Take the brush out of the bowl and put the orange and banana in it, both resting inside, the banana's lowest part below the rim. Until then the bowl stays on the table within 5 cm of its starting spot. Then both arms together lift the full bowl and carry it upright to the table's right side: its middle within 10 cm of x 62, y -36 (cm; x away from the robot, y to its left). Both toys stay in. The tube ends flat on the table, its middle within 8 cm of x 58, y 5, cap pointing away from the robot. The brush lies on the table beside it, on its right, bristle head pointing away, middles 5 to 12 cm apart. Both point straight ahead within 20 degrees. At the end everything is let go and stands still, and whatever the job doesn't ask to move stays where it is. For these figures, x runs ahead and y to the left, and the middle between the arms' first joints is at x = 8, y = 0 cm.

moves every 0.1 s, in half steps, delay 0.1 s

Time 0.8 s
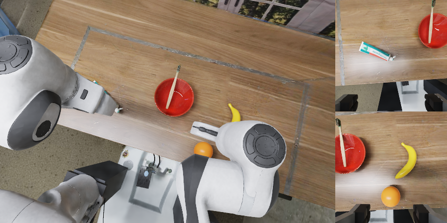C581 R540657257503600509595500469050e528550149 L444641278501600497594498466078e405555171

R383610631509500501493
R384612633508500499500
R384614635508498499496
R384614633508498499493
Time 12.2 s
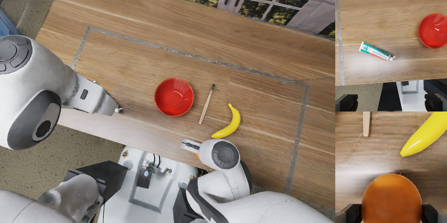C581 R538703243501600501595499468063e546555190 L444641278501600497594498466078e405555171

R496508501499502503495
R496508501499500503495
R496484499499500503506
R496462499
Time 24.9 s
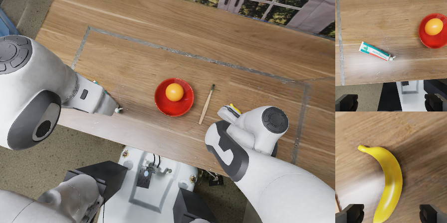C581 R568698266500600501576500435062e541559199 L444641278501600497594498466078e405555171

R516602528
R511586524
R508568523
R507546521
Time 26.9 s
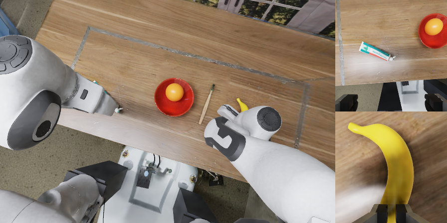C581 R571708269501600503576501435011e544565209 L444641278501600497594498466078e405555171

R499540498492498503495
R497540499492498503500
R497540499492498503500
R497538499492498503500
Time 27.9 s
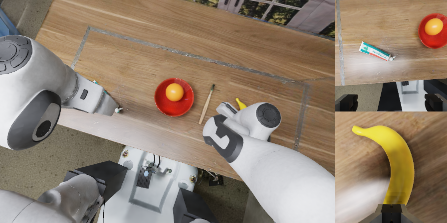C581 R567704271500600501571501429000e541563206 L444641278501600497594498466078e405555171

R325440535497574510500
R320458530494580508500
R324468531493582509500
R329468533491584512500
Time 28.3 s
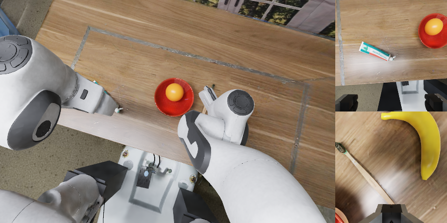C581 R541695277497600502542503409000e532559200 L444641278501600497594498466078e405555171

R334468540491584512500
R338466545491584512500
R362472541491570510500
R385480535491558510500
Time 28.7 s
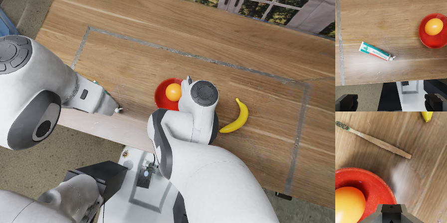C581 R516691282493600502504502400000e524559199 L444641278501600497594498466078e405555171

R430492525492538507500
R466500518493524505500
R488506513492514503500
R495506510494510502500
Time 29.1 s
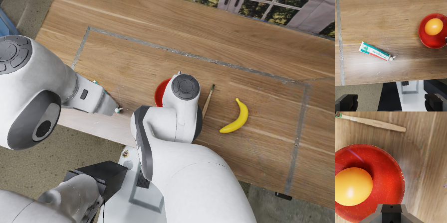C581 R505688285491600502486501401000e521559199 L444641278501600497594498466078e405555171

R495504510494508502500
R495502510494506502500
R496500508
R496500506
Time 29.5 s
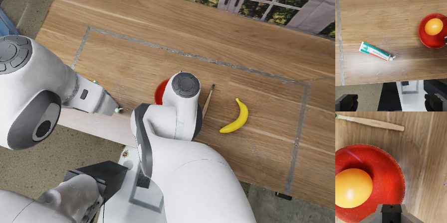C581 R505689285490599500483499401000e520560200 L444641278501600497594498466078e405555171

R497502503
hold
hold
hold
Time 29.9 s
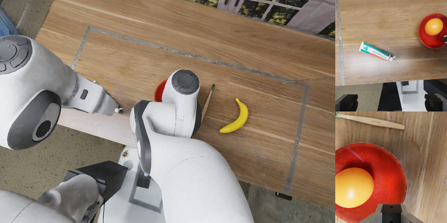C581 R504689286490599499482498402000e520560200 L444641278501600497594498466078e405555171

hold
hold
R523500494502490499540
R547502490504480499540
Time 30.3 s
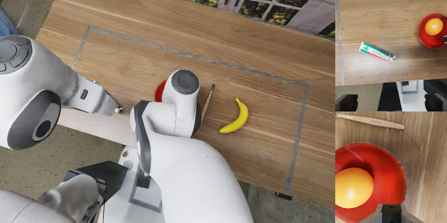C581 R504689286490599499482498402008e520561201 L444641278501600497594498466078e405555171

R590506479505462496540
R629510469507446495528
R660510460506436494517
R674506457508428493500
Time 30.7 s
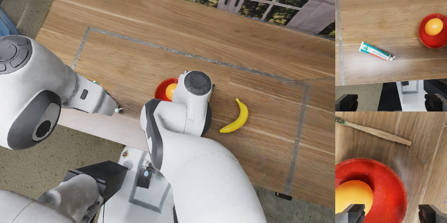C581 R516691285491600498498498400062e523560201 L444641278501600497594498466078e405555171

R674502453510424492500
R670500452511422494500
R665500450511420494500
R663500450510420492500
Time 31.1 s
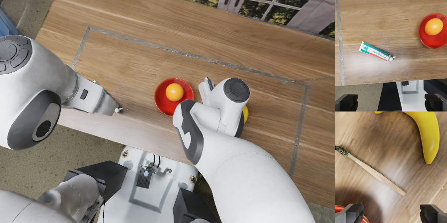C581 R542694280494600497532499405063e531560202 L444641278501600497594498466078e405555171

R657500453510422492500
R652502455507424491500
R624502462508434493500
R601504468506444492500
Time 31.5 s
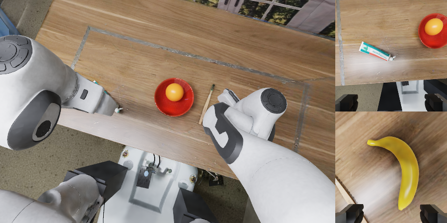C581 R567695275497600498562501422063e539560201 L444641278501600497594498466078e405555171

R558504479504462494500
R528504488504474494500
R507504495504482494500
R501504497504486494500
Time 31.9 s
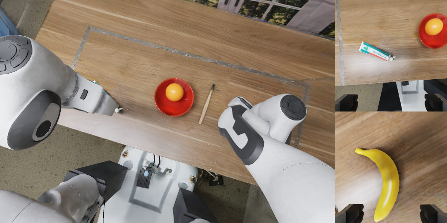C581 R577695272498600499573501432063e542560201 L444641278501600497594498466078e405555171

R501504497502488495500
R501504496502490495500
R502504495503492497500
R502504493
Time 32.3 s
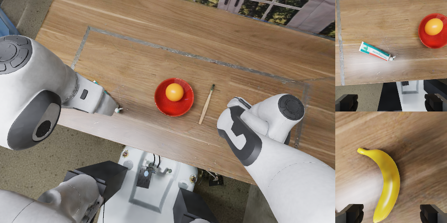C581 R577695272499600499576500435063e542560201 L444641278501600497594498466078e405555171

R502502495
R503500497
hold
hold
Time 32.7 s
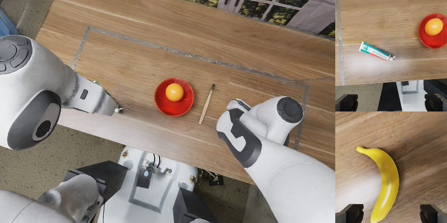C581 R577696271500600500577500437063e543560201 L444641278501600497594498466078e405555171

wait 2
R505516509
R510536517
R514564522
R516588528
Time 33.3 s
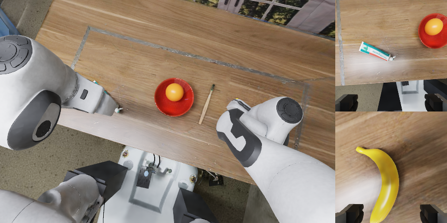C581 R577697272500600501578500437063e544561202 L444641278501600497594498466078e405555171

R514594527
R511592524
R507574521
R505556520
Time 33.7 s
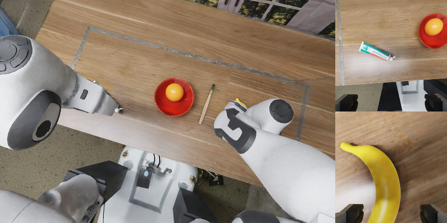C581 R579708273501600500578500437063e546567210 L444641278501600497594498466078e405555171

R505534520
R504520518
R504510518501504502495
R503506516501504502495
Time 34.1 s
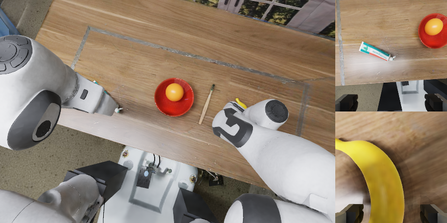C581 R579713273501600500578499438062e547571214 L444641278501600497594498466078e405555171

R503506514501504502493
R502508512501504502493
R501508508501502502493
R500506506499502503493
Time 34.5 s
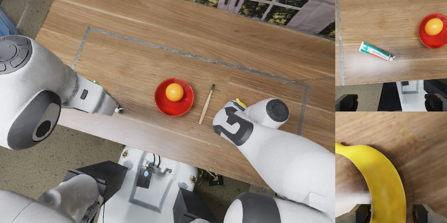C581 R579713275500600500577500437045e547571215 L444641278501600497594498466078e405555171

R499504503498500501493
R498502501498500501493
R497500499498500501493
R497500497498500501495
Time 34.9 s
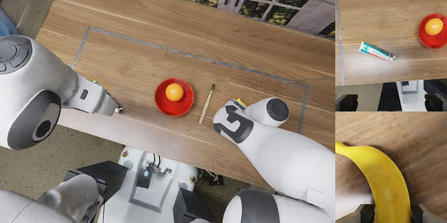C581 R580714275500600501577500436038e547572216 L444641278501600497594498466078e405555171

R497500497498500501495
R497476497498500501506
R497452497
R473414501500510500500
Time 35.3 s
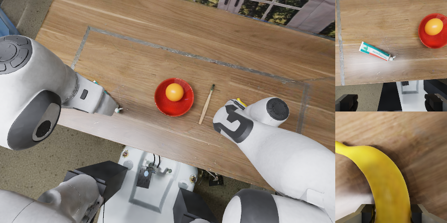C581 R579714276500600500577500436036e547571215 L444641278501600497594498466078e405555171

R450380503501520502500
R401386508501540504500
R362406505501556504500
R336434499499566504500
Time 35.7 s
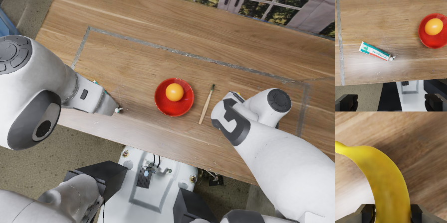C581 R571702280498600500570502428036e541566210 L444641278501600497594498466078e405555171

R328454493498570505500
R332464494496572506500
R339464496496574506500
R345462500496576506500
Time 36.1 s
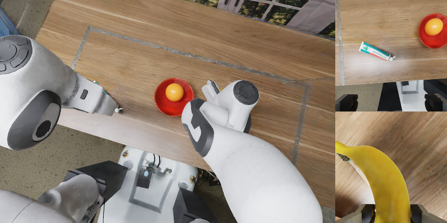C581 R544697283495600499543502410036e531562205 L444641278501600497594498466078e405555171

R346462504496576506500
R352460508496574506500
R353462512496572506500
R381466513495562504500
